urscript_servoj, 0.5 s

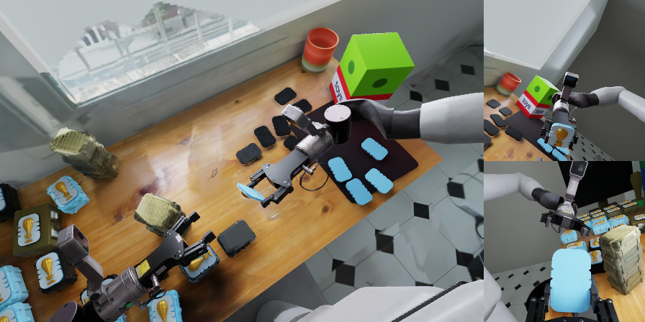R joints 89 55 -124 -95 94 -14 63, 325 -49 215, -21 98 -8, 91 17 -37, 49. L joints -63 84 99 -118 -100 -6 -48, 309 97 255, 22 -97 6, -78 -14 62, 70. Camera 181 80 772, 37 -21 -90, -48 -88 1
servoj([1.5612, 0.9592, -2.1709, -1.6523, 1.6321, -0.2483, 1.1016]) # right
rq_move(77) # right
servoj([-1.1038, 1.4732, 1.7316, -2.0673, -1.7537, -0.0963, -0.8314]) # left
rq_move(2) # left

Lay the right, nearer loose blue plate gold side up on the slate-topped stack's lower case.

servoj([1.4611, 1.0720, -2.1010, -1.8630, 1.8636, -0.2319, 0.9157]) # right
rq_move(153) # right
servoj([-0.9865, 1.3401, 1.6775, -2.0423, -1.9245, -0.2308, -0.8369]) # left
rq_move(1) # left
